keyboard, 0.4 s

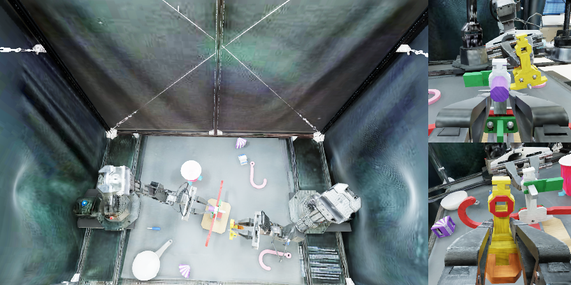R 102 1095 127, -98 11 16, 19 25 95, 18. L -2 1106 204, 97 1 -25, -25 0 -97, 19. Camera 1240, 1 90 44, 100 -1 0

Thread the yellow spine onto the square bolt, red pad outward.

R> d11 f8 w26 i11 e4 j3 x18 L> d1 x13
